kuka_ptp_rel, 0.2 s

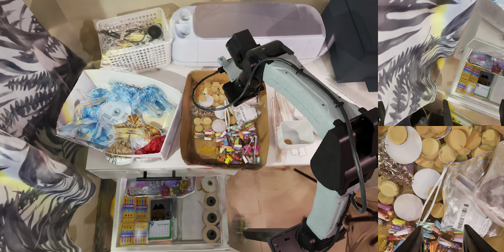R joints 4 119 104 -65 -1 -4, 439 -278 117, 17 3 -98, 14 -99 0, 35. L joints 14 76 97 -83 6 11, 275 361 316, 48 1 -88, 3 -100 0, 98. Camera 147 -10 776, 36 -14 -92, -36 -93 0

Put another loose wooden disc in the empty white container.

R: PTP_REL {A1 1.64, A2 3.75, A3 5.21, A4 -0.17, A5 0.03, A6 -0.43}
R: GRIP(34.0)
